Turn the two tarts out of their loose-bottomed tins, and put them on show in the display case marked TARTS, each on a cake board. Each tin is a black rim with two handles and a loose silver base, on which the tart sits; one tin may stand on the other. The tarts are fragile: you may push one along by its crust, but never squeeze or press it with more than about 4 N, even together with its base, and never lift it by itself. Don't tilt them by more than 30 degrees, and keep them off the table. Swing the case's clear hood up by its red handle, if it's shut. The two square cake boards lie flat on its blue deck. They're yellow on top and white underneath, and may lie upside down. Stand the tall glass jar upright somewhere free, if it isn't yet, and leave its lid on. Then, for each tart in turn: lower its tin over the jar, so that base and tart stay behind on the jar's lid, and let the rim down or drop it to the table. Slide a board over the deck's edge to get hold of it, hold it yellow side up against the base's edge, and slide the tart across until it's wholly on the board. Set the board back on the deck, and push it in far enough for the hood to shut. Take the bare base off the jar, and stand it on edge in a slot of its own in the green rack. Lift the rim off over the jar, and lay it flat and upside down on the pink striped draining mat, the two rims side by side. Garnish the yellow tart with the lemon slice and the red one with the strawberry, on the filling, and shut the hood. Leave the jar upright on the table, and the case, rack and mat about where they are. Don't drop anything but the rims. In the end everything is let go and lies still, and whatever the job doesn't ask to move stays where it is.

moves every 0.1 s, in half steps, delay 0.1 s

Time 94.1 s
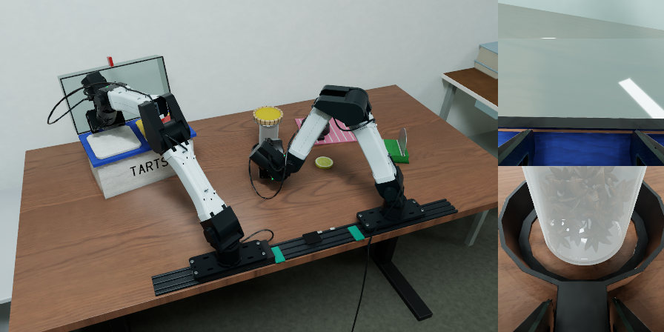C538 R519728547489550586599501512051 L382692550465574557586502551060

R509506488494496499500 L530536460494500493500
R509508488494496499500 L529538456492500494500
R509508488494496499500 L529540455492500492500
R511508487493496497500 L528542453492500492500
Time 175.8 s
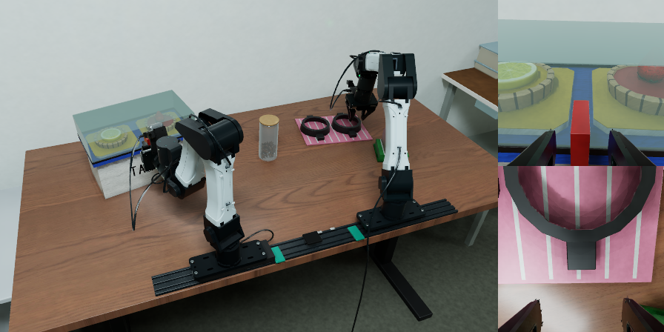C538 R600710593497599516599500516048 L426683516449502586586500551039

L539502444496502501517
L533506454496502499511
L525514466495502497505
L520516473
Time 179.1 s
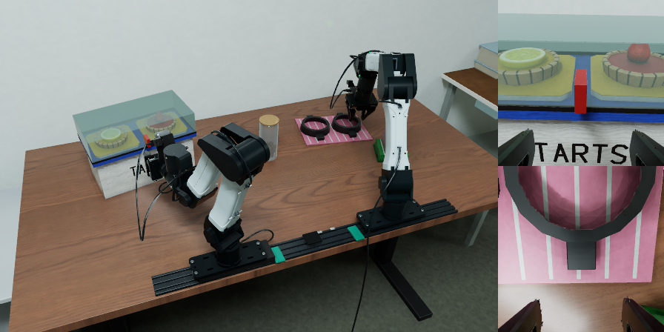C538 R600710593497599516599500516048 L433683506449505586586500551060

hold
hold
hold
hold
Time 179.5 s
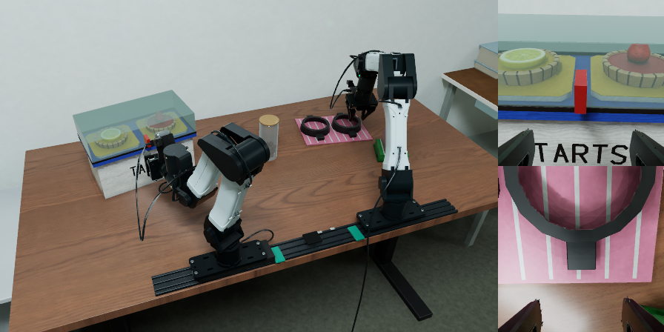C538 R600710593497599516599500516048 L433683506449505586586500551060

done
